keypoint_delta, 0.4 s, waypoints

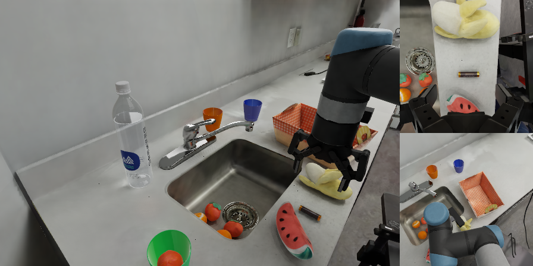R 259 348 387, 0 100 -1, 73 -1 -68, 85. Camera 457, -1 51 86, 100 1 0

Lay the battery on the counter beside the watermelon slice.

R503425492497500504503501497
